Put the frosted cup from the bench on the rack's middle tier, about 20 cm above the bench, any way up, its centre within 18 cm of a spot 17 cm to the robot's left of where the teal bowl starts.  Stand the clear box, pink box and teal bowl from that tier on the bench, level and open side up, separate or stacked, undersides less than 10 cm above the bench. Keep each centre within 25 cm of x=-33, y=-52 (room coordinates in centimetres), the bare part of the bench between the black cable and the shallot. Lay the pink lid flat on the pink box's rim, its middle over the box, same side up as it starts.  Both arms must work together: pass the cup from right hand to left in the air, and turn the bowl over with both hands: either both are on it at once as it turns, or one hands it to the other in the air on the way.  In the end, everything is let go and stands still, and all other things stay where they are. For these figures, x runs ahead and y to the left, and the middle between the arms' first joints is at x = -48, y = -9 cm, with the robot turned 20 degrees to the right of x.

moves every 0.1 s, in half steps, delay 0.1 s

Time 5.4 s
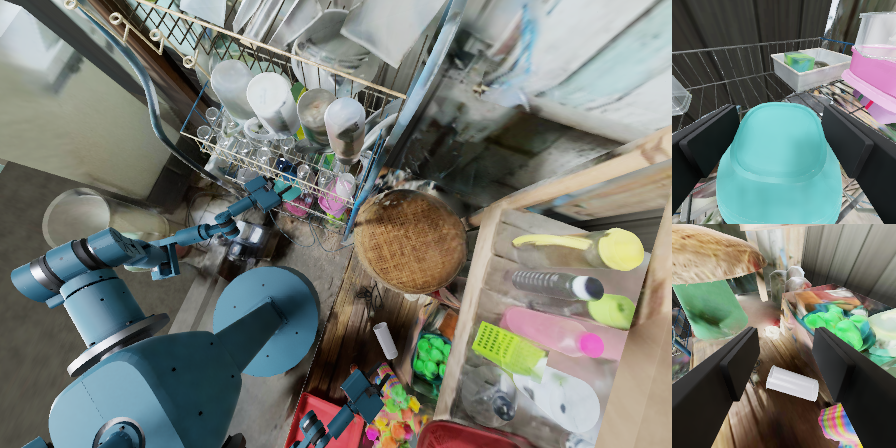C581 R545737147574536557563496422043e433720054 L441746338571535561565499424068e319731260

hold
hold
hold
L502494504501500498490e503500500
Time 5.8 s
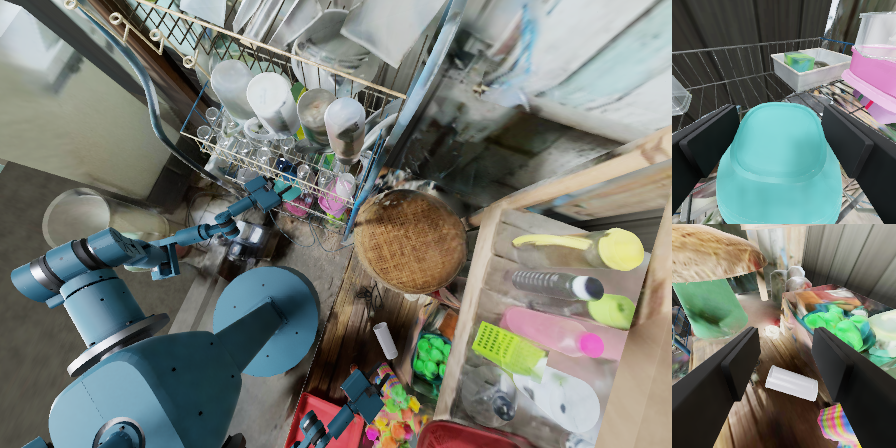C581 R545737147573536557563496422042e434720053 L441746338571535561565499424068e319731260

L508476516505498494490e508502499
L514454531508498486490e516504499
L519430540514500478490e520504500
L520412546517502475490e526504500
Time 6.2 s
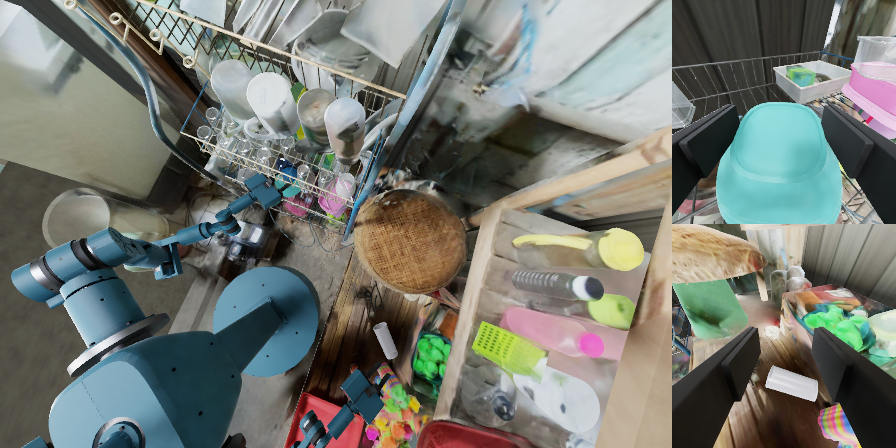C581 R545737147573536557563496422042e434720053 L443739342573527563566498425067e322732260

L519404545518504473490e531506499
L518396542520506470490e536506500
L515398537521508473490e540506501
L512404527521510476490e544504499
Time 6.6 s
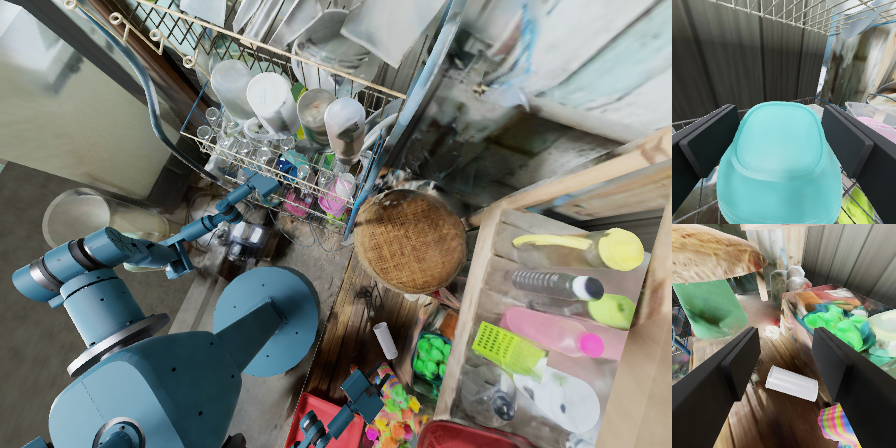C581 R545737147573536557563496422042e434720053 L447718351579502561561496421068e328733260

L511412516520514477490e544504499
L510428507516516482490e543502500
L507446500514516488490e544502499
L506460495512518491490e545502497
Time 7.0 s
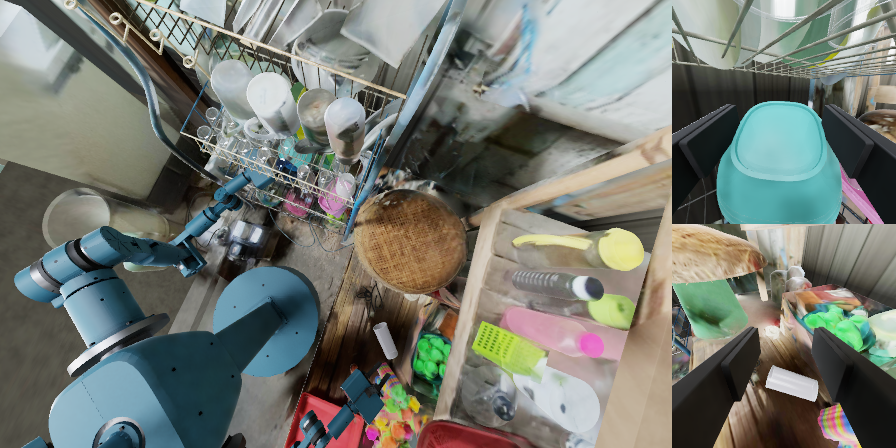C581 R545737147573536557563496422042e434720053 L450701353584481551551498414068e337733259

L505474491508518493490e542500497
L505486491504516495490e538500497
L504494488501514498490e532498497
L503498490500512500490e527498498
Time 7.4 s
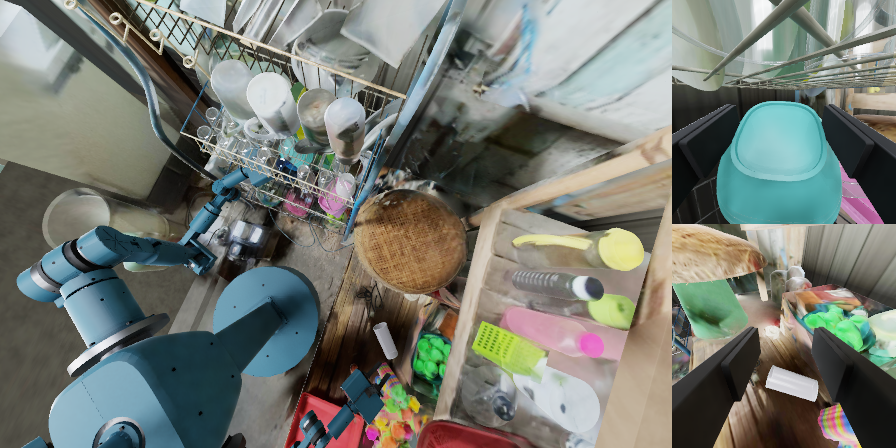C581 R545737147573536557563496422042e434720053 L451696350589475538539501408068e345733259

L502500491500510500490e521498499
L501500496e513500500
Le504500498
hold
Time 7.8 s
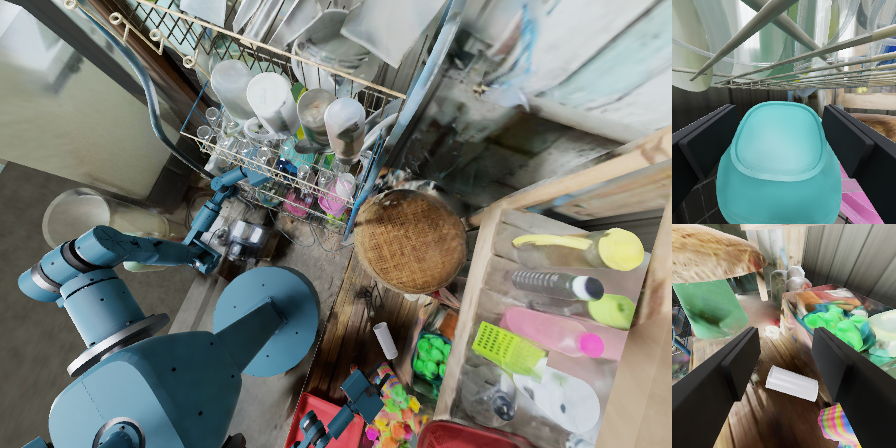C581 R545737147573536557563496422042e434720053 L452696349591475533534501406068e349733258

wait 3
L505502491494502498490e498500496
L516508467483510492490e490502487
L530518432467520484490e481504475
L540528402449528478490e472506464
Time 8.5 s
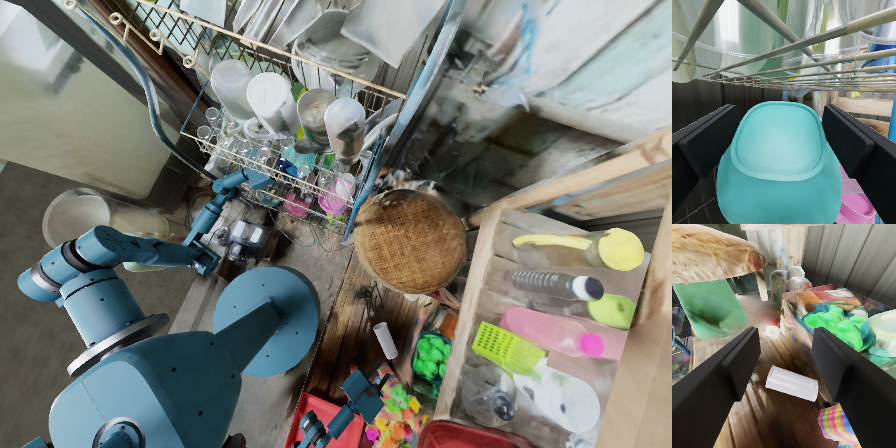C581 R545737147573536557563496422042e434720053 L454697344592474530529490405068e348733256

L545534376433534476490e465506453
L547542357420538476490e463504443
L544546345410540476490e459502438
L539548335400542476490e457498434
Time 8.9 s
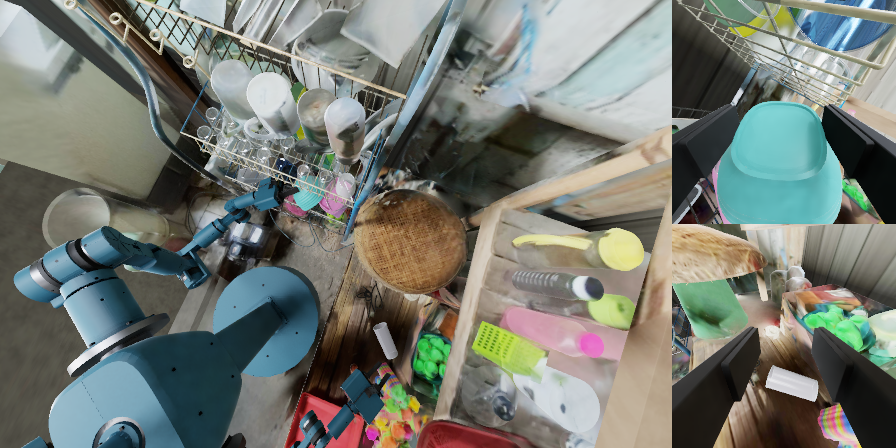C581 R545737147573536557563496422042e434720053 L464705317593471521499439421068e341734246

L532548328396542481490e458494430
L526546328397540486490e460492431
L520540336400536489490e464488435
L515532350411532492490e468488440
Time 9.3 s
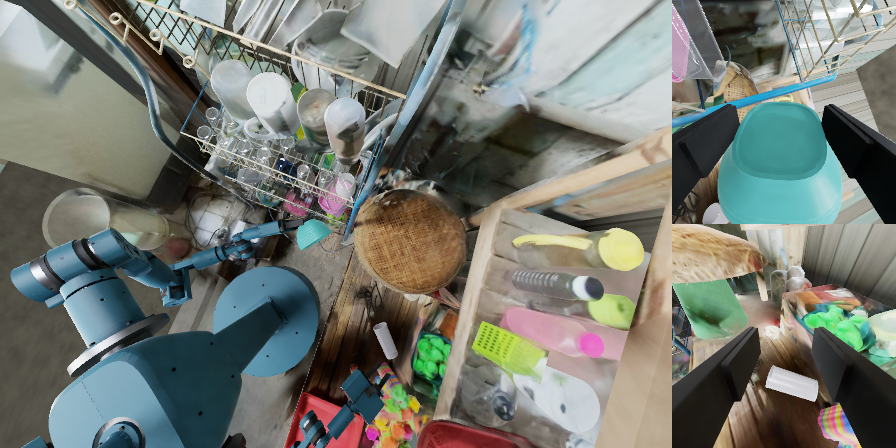C581 R545737147573536557563496422042e434720053 L470714282595472515473404490068e333733233

L509522371425526495490e475488450
L505512402444520497490e480490464
L501504440467512497490e489494479
L500502477488504499490e496498492
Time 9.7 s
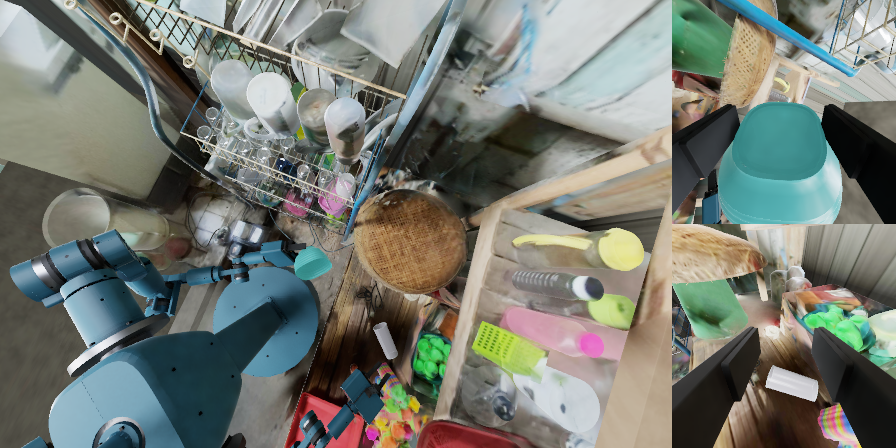C581 R545737147573536557563496422042e434720053 L472718258596475512472413542068e328731224

hold
hold
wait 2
R490502523507500508500e504506511
R462510585528498529500e511522541
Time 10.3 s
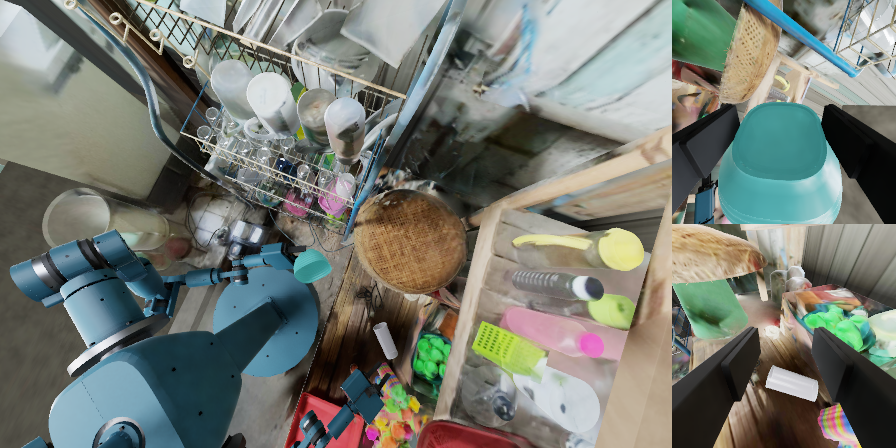C581 R544738148573537557563497422042e434721055 L472719256596475512472415545068e327731223

R423508665551494552500e519538580
R380490731563488572500e526544614
R340460763563478582500e534542632
R310426760556470581500e536532637
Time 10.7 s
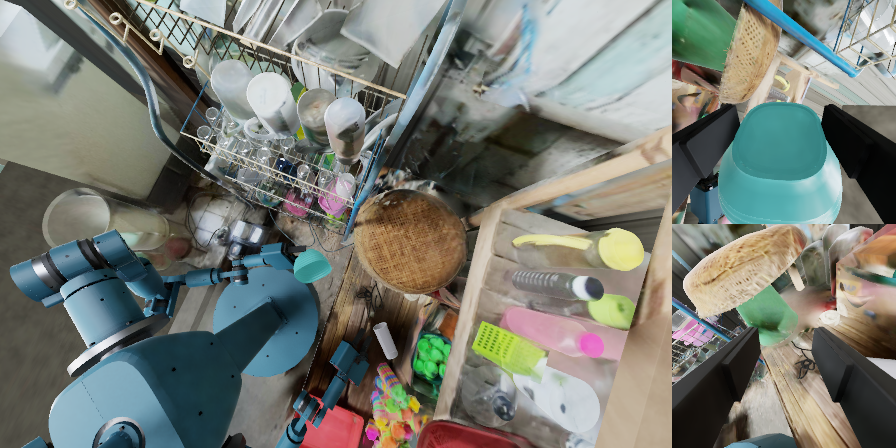C581 R524738186551540576556552435042e439727071 L472719256596475512472415545068e327731223

R301408723543466571500e532520628
R327412662530466553500e525510602
R389438591517476531500e517504563
R459474534506492512500e508500526
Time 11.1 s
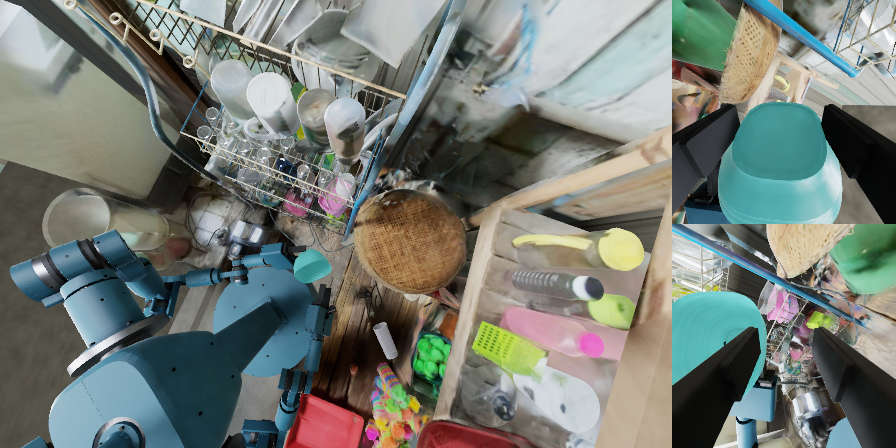C581 R486722226513532594533588466042e444731094 L472719256596475512472415545068e327731223

R494494508
hold
hold
hold
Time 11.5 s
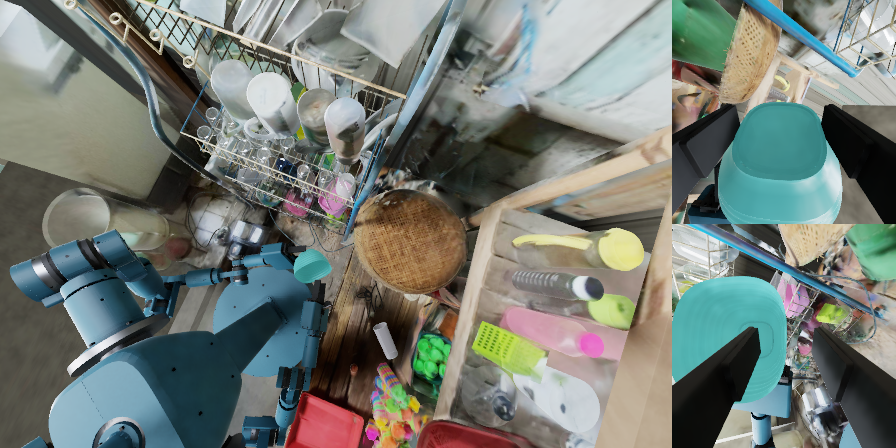C581 R483720229511531595531590468042e447732098 L472719256596475512472415545068e327731223

R497504518500494503500e525504510
R495514552499486504500e570508531
R502516557498486503500e580506537
R504506528499494502500e543502520
R504500505
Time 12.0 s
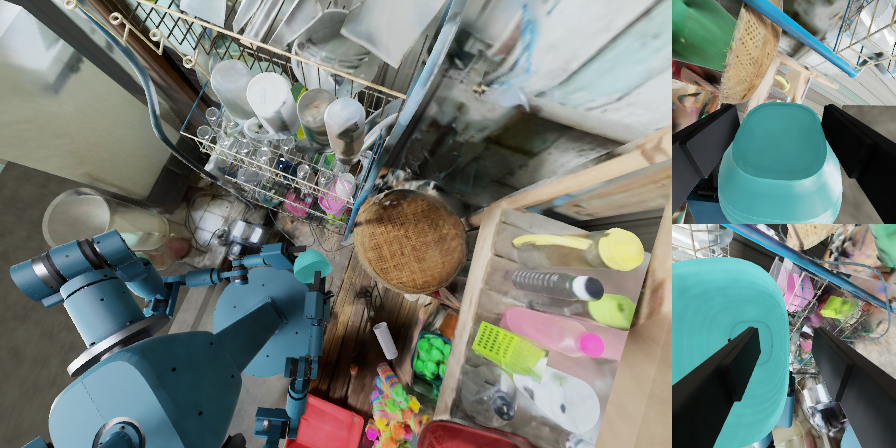C581 R483723237503532595530590469042e456732102 L472719256596475512472415545068e327731223

hold
hold
hold
R500500500500500500460
R500500500500500500460
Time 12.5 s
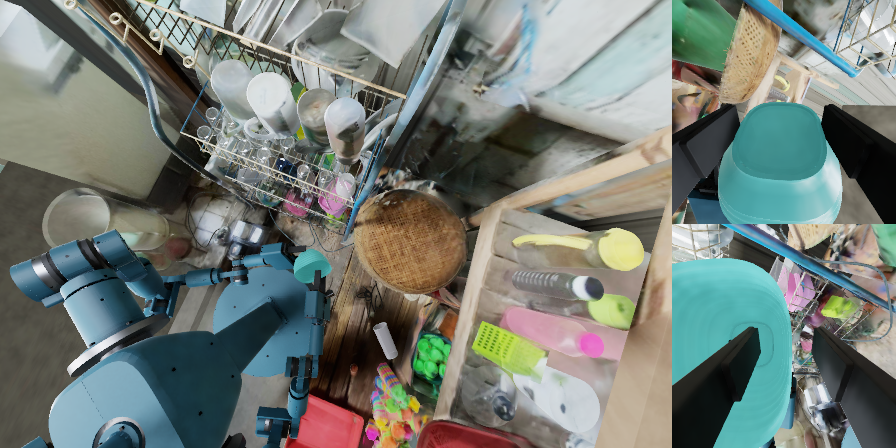C581 R483723238502532595530590469036e457733103 L472719256596475512472415545068e327731223

R500500500500500500470
R500500500500500500485e512500497
Re512500497
hold
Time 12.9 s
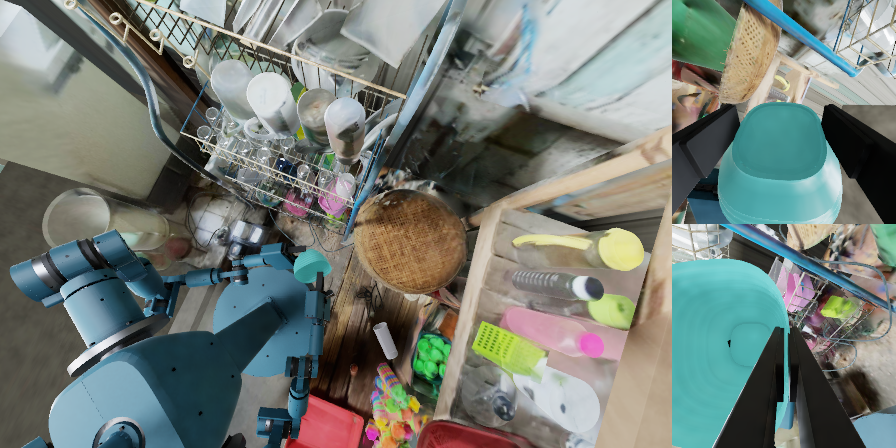C581 R483723237503532595530590469003e458733102 L472719256596475512472415545068e327731223

hold
hold
L500498500500500500514
L500498500500500500505
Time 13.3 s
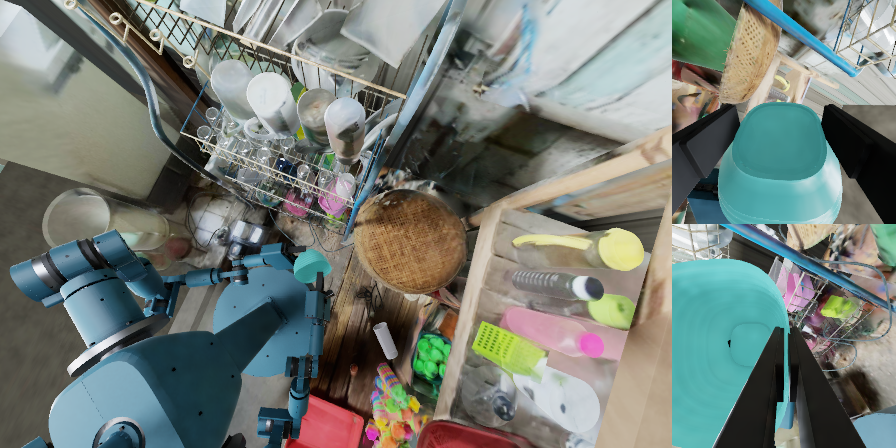C581 R483723237503532595529590469003e458733102 L472719256596475512472415545068e327731223

hold
hold
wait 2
L485514516502498507500e486496499
L456538544507492518500e462490496
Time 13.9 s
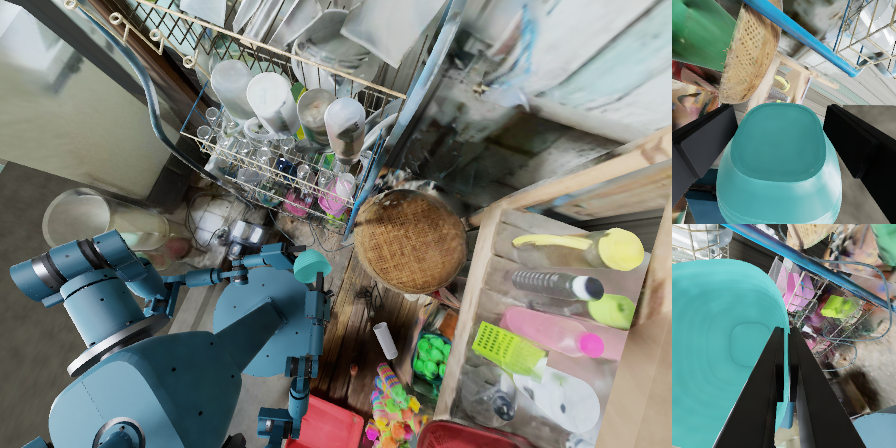C581 R483723237503532595530590469003e458733102 L472719257596476512473415545072e327731223

L448540551508488519500e456488494
L472520526504494508500e477494497
L494504505
hold
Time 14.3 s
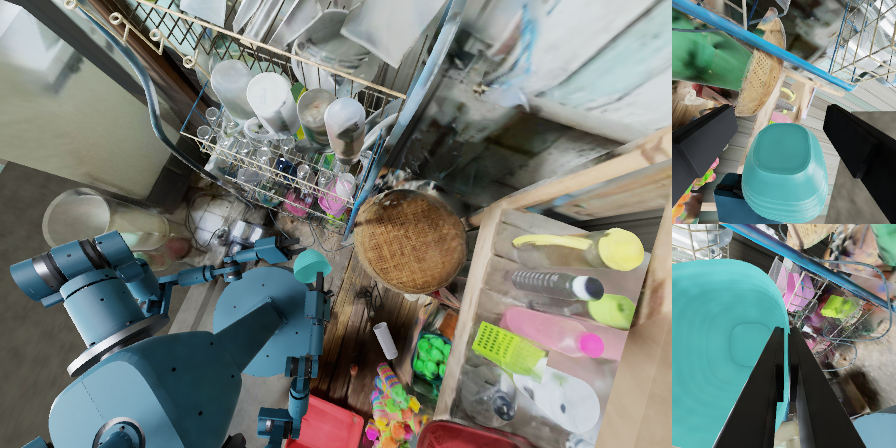C581 R483723237503532595530590469003e459733102 L465724264597484516478411540072e321729222

hold
hold
R505526494491500498498e504500498
R522594474471502492498e515502491
R551672441447506484498e529502482
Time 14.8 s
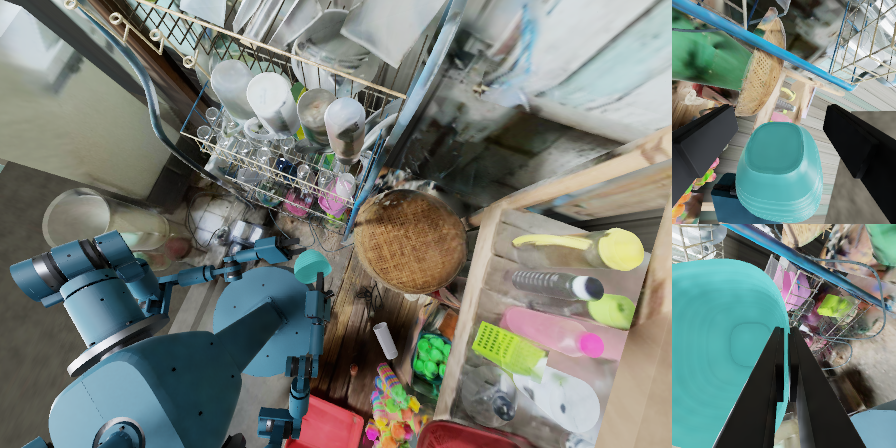C581 R485732235504541591532586460003e461733101 L465724264597484516478411540072e321729222

R581720395427510477498e541502473
R606728352417514474498e548500471
R622700319417516474498e550498471
R623654312424518474498e545498471
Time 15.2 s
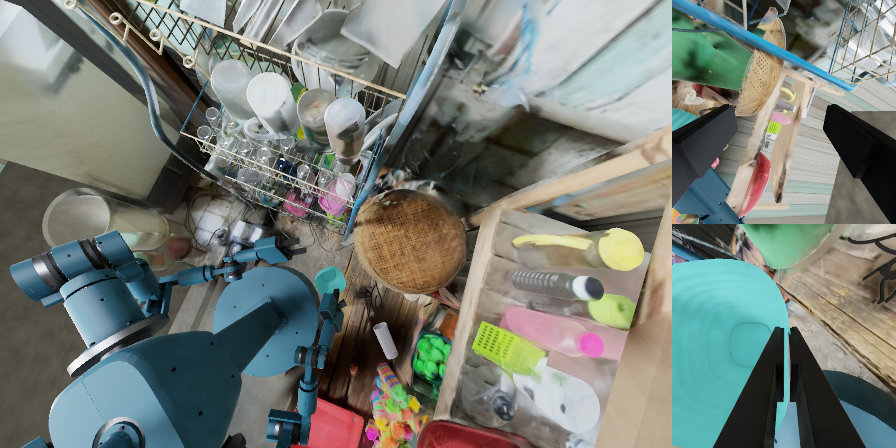C581 R502773210520579558538549421003e467733096 L465724264597484516478411540072e321729222

R602600339440516476498e536496477
R562550396465510486498e524498486
R523518460486504495498e510498493
R505504494
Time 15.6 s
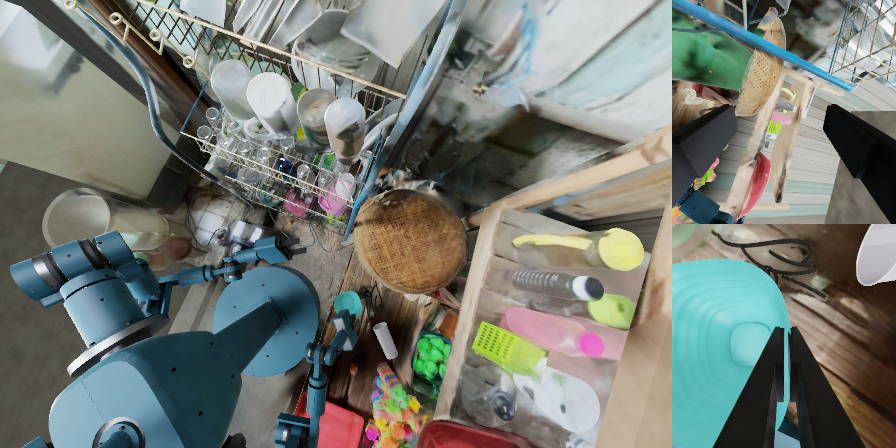C581 R520792181536591523533511406003e474732092 L465724264597484516478411540072e321729222

hold
hold
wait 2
R502512501e511498496
R502536501e533494490
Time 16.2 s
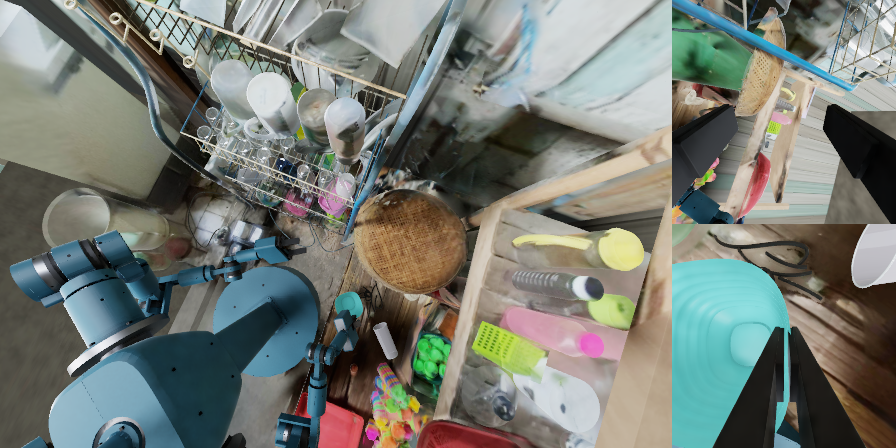C581 R520793183536590524533511406003e476732092 L465724264597484516478411540072e321729222

R504542498e537494488
R504522495e519496495
R501504498
hold
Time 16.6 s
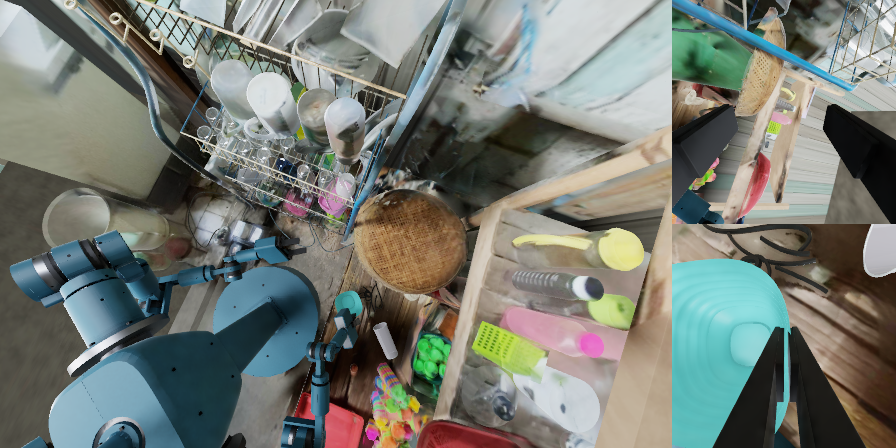C581 R521798182536591523533511406003e480731091 L465724264597484516478411540072e321729222

hold
hold
R500500500499500502540 L500500500500500500462
R500500500499500502540 L500498500500500500462
R500498500500500500540 L500500500500500500474
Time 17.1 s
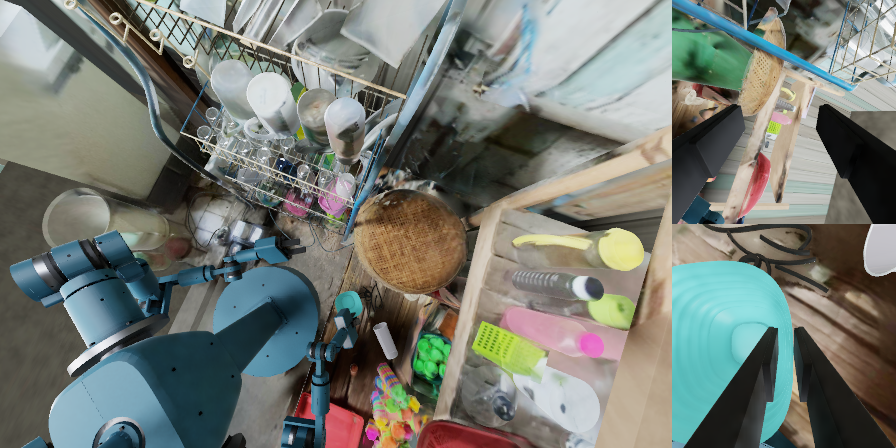C581 R521798182535591523533511406028e480731091 L465724264597484516478411540045e321729222

R500500500500500500540 L500500500500500500489
R500500500500500500528 L500500500500500500495
R500500500500500500512
hold
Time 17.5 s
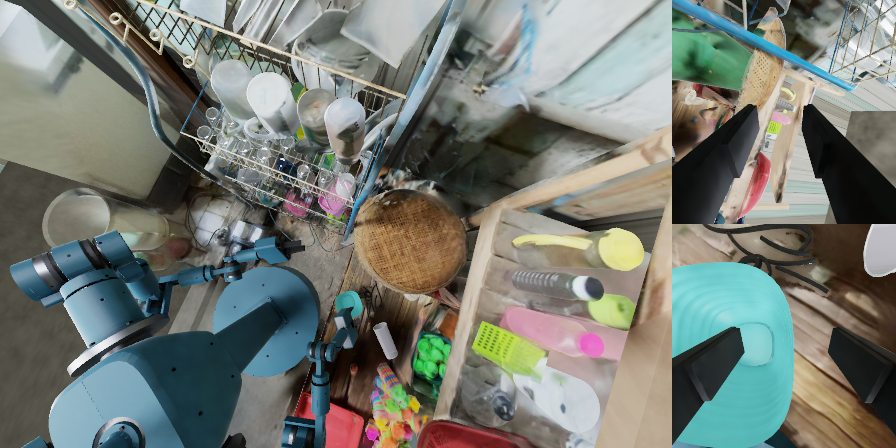C581 R521798182535591523533511406070e480731091 L465724264597484516478411540035e321729222

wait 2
R504480495500504500500e508498499
R507444488501516498500e521496499
R508438486501518498500e524494501
R505468494501506498500e513498500
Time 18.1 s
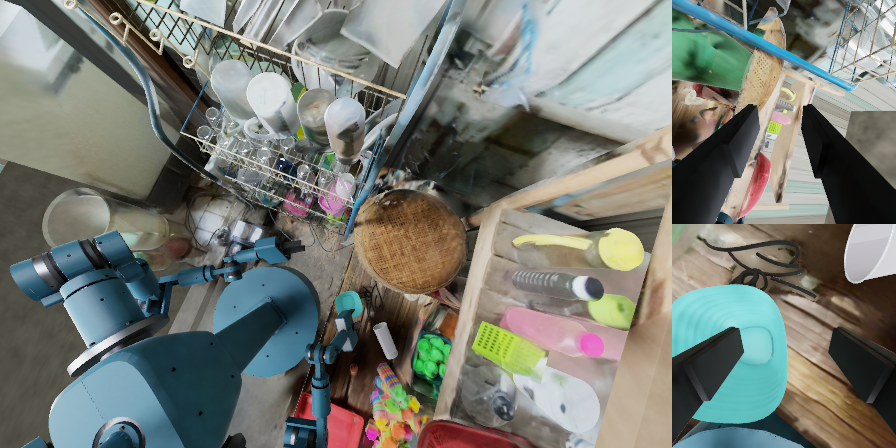C581 R521791180537591520526511404071e482731091 L465724264597484516478411540035e321729222

R502492501
hold
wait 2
R520500493499510502500e504500505
R575500475499536502500e514498521
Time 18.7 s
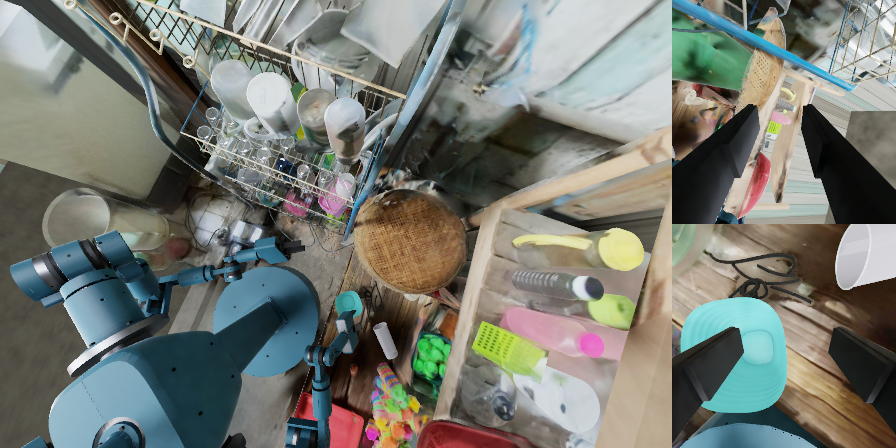C581 R522789179538590520524511403071e484730092 L465724264597484516478411540035e321729222

R633498449500566503500e526496538
R658498423501590506500e534492554
R649502408503606510500e540488566
R613508406503608515500e541484572
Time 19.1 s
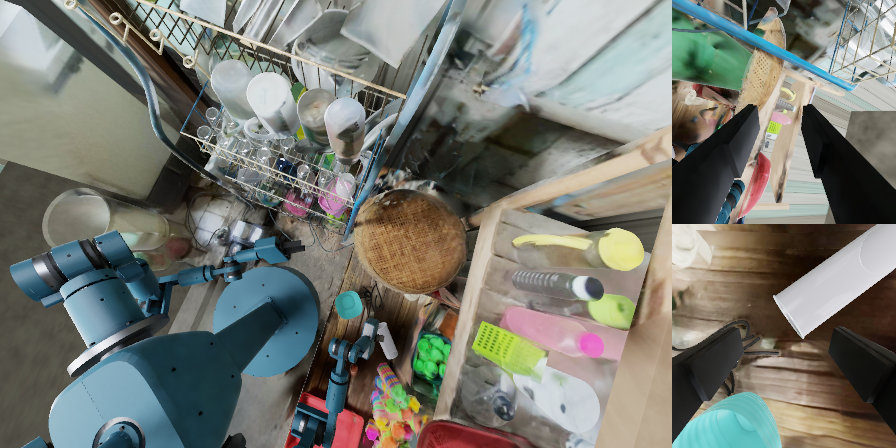C581 R550789166540592497469511406071e490729100 L465724264597484516478411540035e321729222

R568514416503602520500e536482571
R525516438503590522500e531480564
R500516464501568521500e524482551
R491510485502538514500e516488532
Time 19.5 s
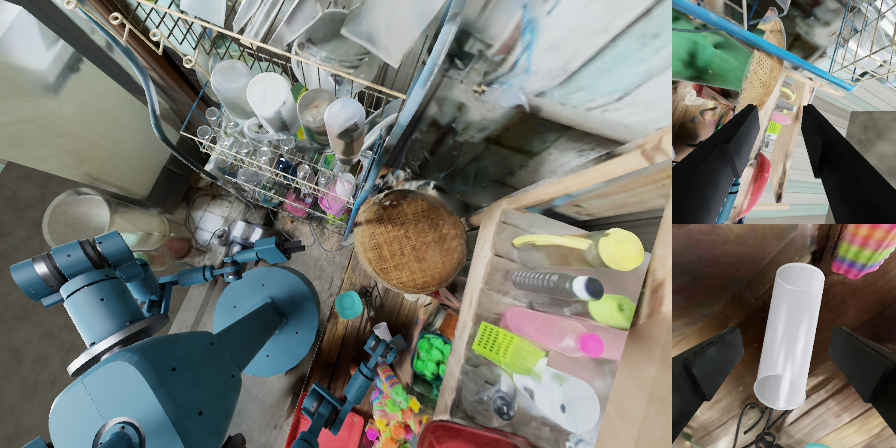C581 R561792149516596477413503450071e496726112 L465724264597484516478411540035e321729222

R496502499501512506500e503496512
hold
hold
hold
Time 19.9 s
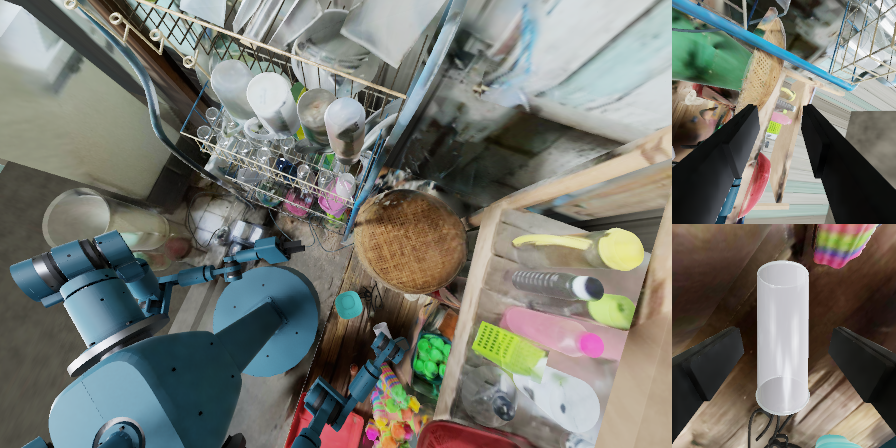C581 R560793148509597476408499460071e498724116 L465724264597484516478411540035e321729222

hold
R505518496e497500500
R515554491500500497500e495502506
R515580487e491502511
R506568489e494500511
